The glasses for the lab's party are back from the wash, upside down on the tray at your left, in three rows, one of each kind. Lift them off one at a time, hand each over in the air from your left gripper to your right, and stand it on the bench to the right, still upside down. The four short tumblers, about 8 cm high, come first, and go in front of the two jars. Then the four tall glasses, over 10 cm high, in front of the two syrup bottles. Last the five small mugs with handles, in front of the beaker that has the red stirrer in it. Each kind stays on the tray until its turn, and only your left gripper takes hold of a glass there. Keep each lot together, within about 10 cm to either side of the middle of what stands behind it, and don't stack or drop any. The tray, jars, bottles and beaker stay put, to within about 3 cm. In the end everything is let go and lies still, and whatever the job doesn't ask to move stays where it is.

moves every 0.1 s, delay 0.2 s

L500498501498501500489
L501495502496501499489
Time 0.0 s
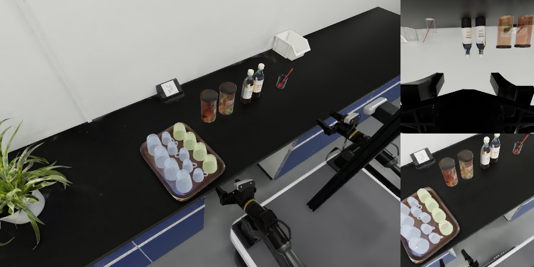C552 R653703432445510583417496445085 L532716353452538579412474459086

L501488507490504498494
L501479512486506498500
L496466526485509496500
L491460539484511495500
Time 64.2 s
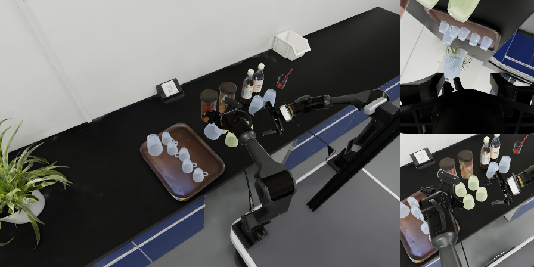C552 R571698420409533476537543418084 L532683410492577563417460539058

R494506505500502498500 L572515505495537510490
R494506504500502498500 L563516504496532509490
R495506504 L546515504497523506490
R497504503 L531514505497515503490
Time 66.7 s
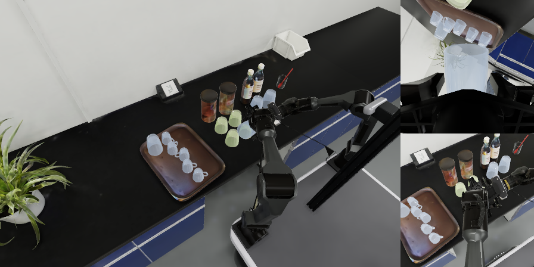C552 R557699414411533469544544422077 L564688409514582556460453579058

R502498499501500501460
R502498499501500501460
R501498499501499501460
R502498499 L500500500500499500527
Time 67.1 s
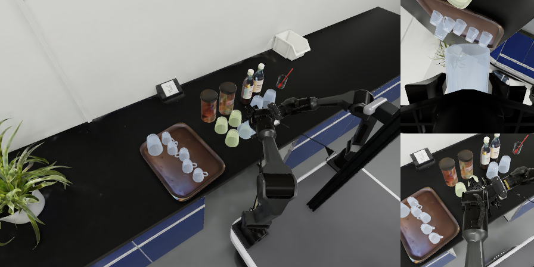C552 R557699415411532469543544422068 L564688409514582556460453579058

R502498499 L500500500500499500527
R505499502501501500490 L500497498501499500522
R508498506500502500490 L500495495
R517497518498506500490 L495492495501497499500
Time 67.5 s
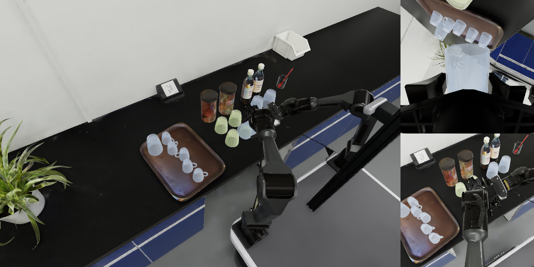C552 R558700414411533469544545422068 L564688409514581557459452578084

R526496529497510500490 L489490495502495498500
R537498542495515500490 L476490498502488496500
R545501550493518500490 L465490502501482494500
R548508556490520500490 L450495510500475491494
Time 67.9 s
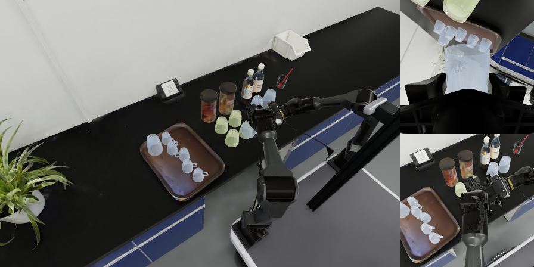C552 R565702422409535477537541417068 L562684408513579560455450574084

R548513557489521501490 L439499516499470489494
R544520556487521501490 L430507518498467487500
R540524554487520501490 L427514519497466486500
R534530554486519501490 L425516518498467487500
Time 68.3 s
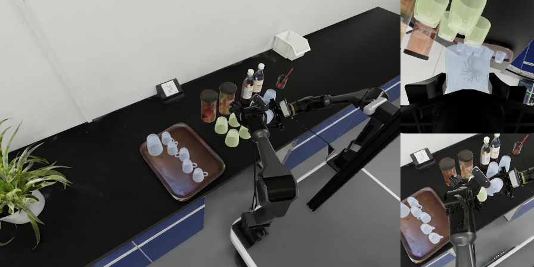C552 R582709441407537498514530406068 L544681414501577564429455555079

R530537554485517501490 L424516516499468487500
R525542548485515501490 L423517513500469488500
R521543543486512501490 L423517510500469489500
R513538530489508501490 L423517506501471489500
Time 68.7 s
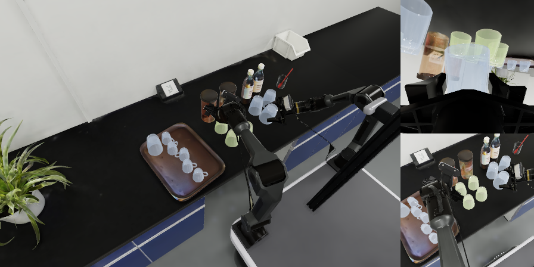C552 R594722459410541515491515402068 L518686421488579561408468524079

R507531522491504502490 L423517503502472490500
R500518511495500503490 L422517499503473491500
R497510504497498504490 L423516497504473492500
R495501499499496505504 L424514494505474493500
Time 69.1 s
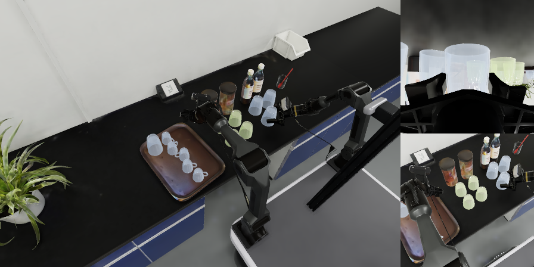C552 R600737468414547519479502402068 L492693425479580556402479492079

R497502497499496503500 L425513491506475494500
R498501496500496502517 L427513487506476495500
R499501496500496501517 L429512484506477496500
R505496495500498502511 L439513484505481496500
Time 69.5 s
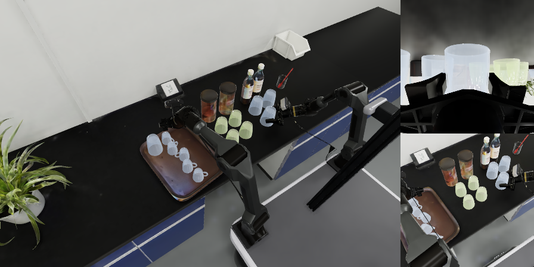C552 R599738469413545519479500402074 L466702425470580552408489463079

R510491495501499502500 L448514484504484497500
R519484491501501502500 L464512486502489498500
R525478488501502502500 L476509489501492499500
R525480487501502502500 L487501493500496500500
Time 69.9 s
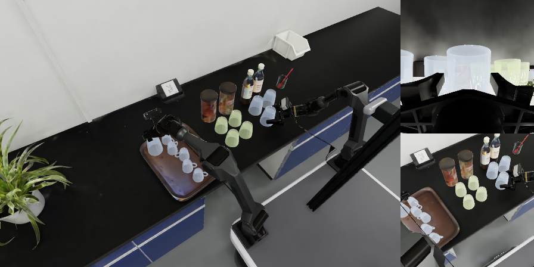C552 R602736469413544521476500403084 L447712420465581547417496445079

R522484487501502502500 L494494496
R513491488 L497487497
R506497490 L499483497
R501499492499497501500 L499482497
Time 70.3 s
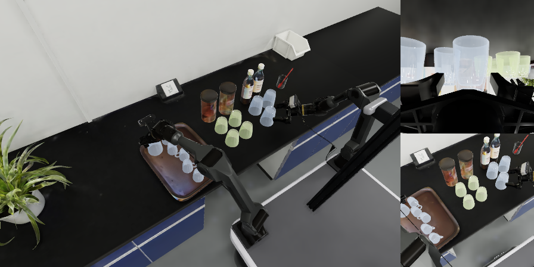C552 R609730467414543528470502405084 L443718419465582545419498442079

R500501492499496501500 L499482497
R500501492499496501500 L499482497
R500501492500496501500 L499482497
R499501492499496501500 L499483497
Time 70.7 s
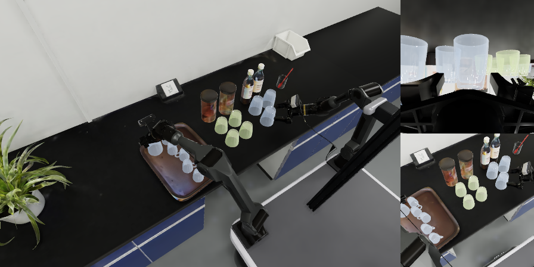C552 R610730467414543528470502405084 L443718419465582545419498442079

R498501493499497501500 L500485498
R499501496 L500490498
R500502498 L501495499
R500502499
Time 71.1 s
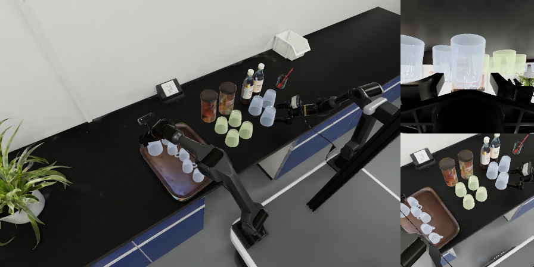C552 R609729466413542526473502404084 L443714419463581546419497442079

hold
hold
hold
hold
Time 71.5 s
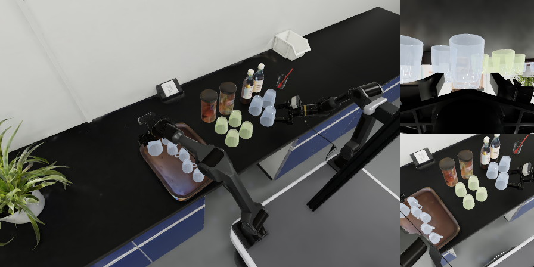C552 R609730465413542525473501404084 L443713419463581546419496442079

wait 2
R500497500501500500500 L498510503499500499500
R500494500502500501500 L495519507499500498500
R497487499504499501500 L494528509498500497500
R495479498507498502500 L495536509497501496500
R488471494509496502500 L498531507497501497490
R483466490511493502500 L500522506498501498490
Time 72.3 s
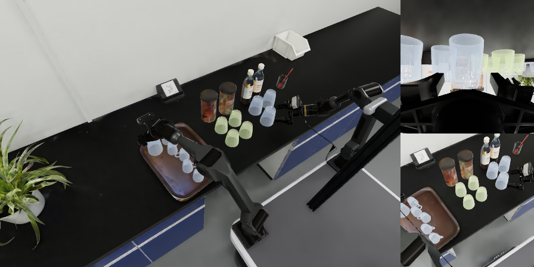C552 R609728465412541526473503404084 L441718421464582545419497441079

R476462484513490502500 L501512505499501499460
R471459482514489502500 L501505504500501500460
R466460478514487502500 L501500502500500500460
R463462474513486502500 L502496502501500501460
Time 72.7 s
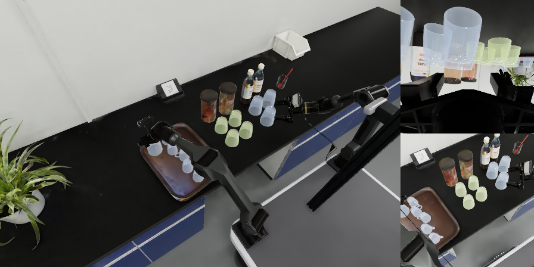C552 R603717460409535521483514403084 L441723422466583544419497442059

R462466470513485501500 L503483501502501502460
R462468467512485501500 L504470500503501504490
R463472465511485501500 L507451499505502507490
R463475463510486501500 L509434500507502509490
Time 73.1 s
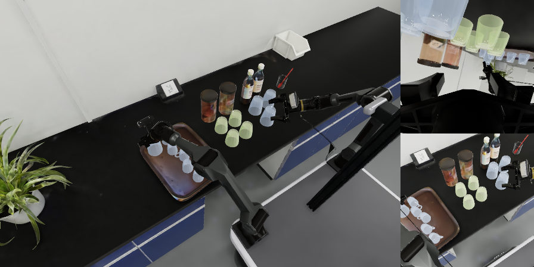C552 R591707450405532507502527404084 L441722421466583544419498441059

R465479461509487500500 L522431504507506510490
R466482460508487499500 L534435508505510510490
R470485463507489499500 L554452513501517509490
R474488466506490500500 L567465517498522508490
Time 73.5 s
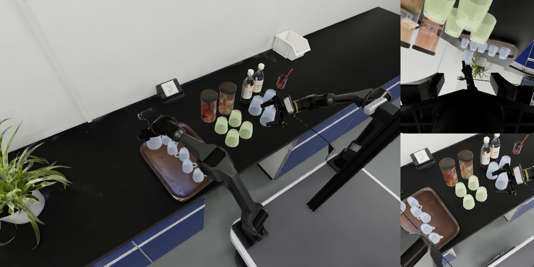C552 R579702435406532489523536410084 L447702420461577550417494445059

R479492474505493500500 L579476517496526507490
R482494481504496499500 L585482516496528507490
R486495490503499499500 L587486512496529507490
R488496497 L587488510496530508490
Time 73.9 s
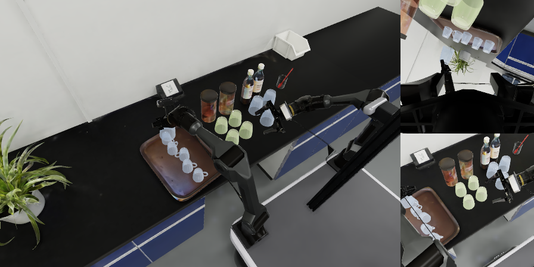C552 R572700422409534477537541416084 L472693424470578555406485470059

R491495503501503500500 L587490506497531509490
R493495507501504501500 L587493503498532509490
R493494509501505501500 L587495499498534509490
R494494508501505501500 L586498498499535510490
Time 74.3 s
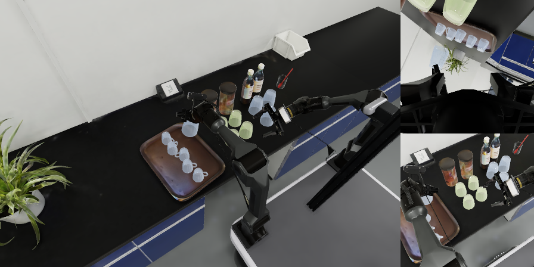C552 R571701419410535474540541418084 L502687423483578560403475505059

R494494509501505501500 L586501495499536510490
R494494509501505501500 L587504493499537510490
R495494508501504501500 L585507490500538510490
R496495505500503501500 L585510488500539510490
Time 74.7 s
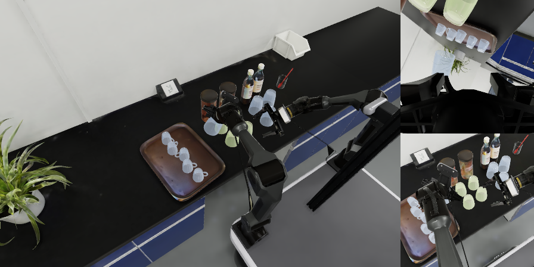C552 R570700420410536476539542418084 L531684418499578563418463544059

R498497503 L574512488500535508490
R499498501 L565514489500531507490
L546514494499522504490
L532514498499515502490
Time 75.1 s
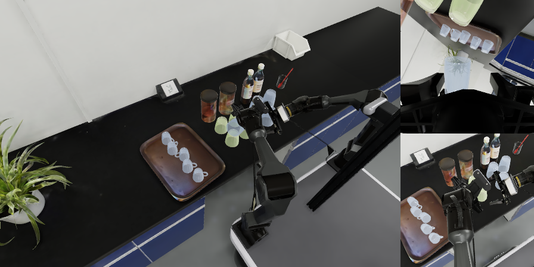C552 R570700421409535478536542417084 L556684410516577562448453572059

L518513502498508500490
L510513505498504498490
L506512507498501497490
L505512507497501497490
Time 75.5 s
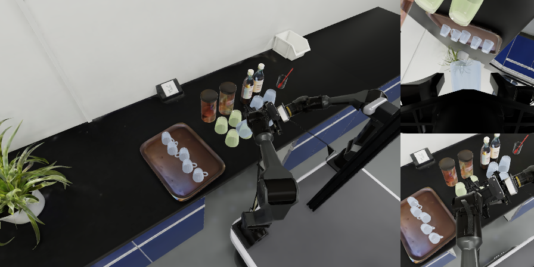C552 R570700421409535478536542417084 L563685407520577560460451577059

L505512507497500497490
L505512508497500497490
L504512507497500498490
L503509506
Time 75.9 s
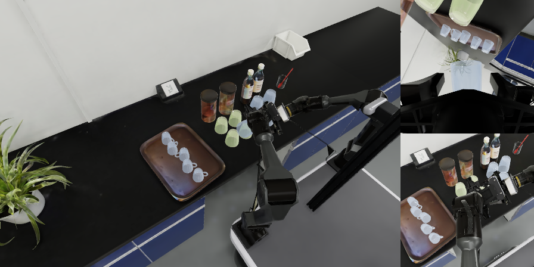C552 R570700421409535478536542417084 L563685407522577560460451578059

L501504504
L500501502
hold
hold
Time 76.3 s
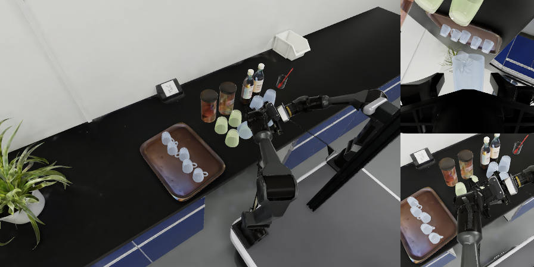C552 R570700421409535478536542417084 L564688408522579558459454579059

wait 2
R489498494501497501500
R478496488501494502500
R471496483502493503500
R470499481501492502500
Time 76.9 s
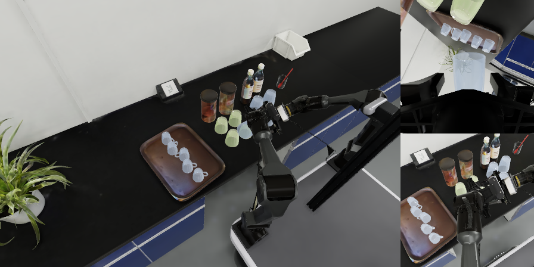C552 R566698420409533476537544418084 L564688409522578558459454579059

R477501485501494501500
R485501490501496501500
R494501496501498500460
R498501499501499500460
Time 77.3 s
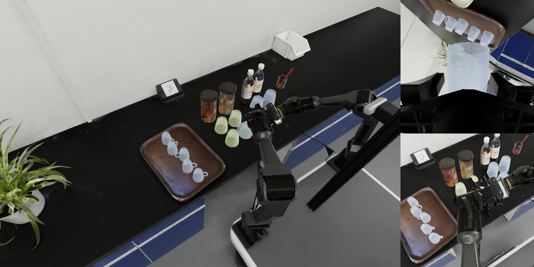C552 R558698415410532469543546422084 L564688409522578558459454579059

R500501501500500500460
R500501501500500500460
R500501501501500500460
R500501501501500500460
